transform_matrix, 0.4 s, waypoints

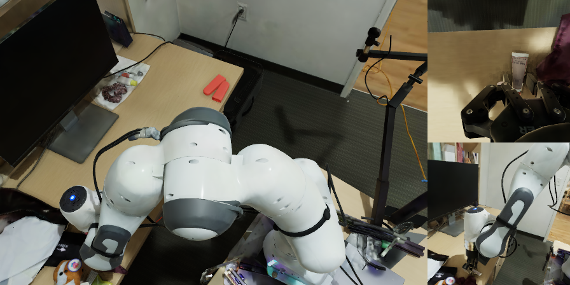R 459 299 17, 0 0 -100, -17 99 0, 38. Camera 8 326 1092, 33 -41 -85, -79 -61 -1
matrix: -0.985 -0.171 -0.002 0.459 -0.171 0.985 0.001 0.299 0.002 0.001 -1.000 0.017; gripper: 0.038

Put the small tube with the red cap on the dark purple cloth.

matrix: -0.985 -0.174 -0.002 0.458 -0.174 0.985 0.000 0.299 0.002 0.000 -1.000 0.041; gripper: 0.042
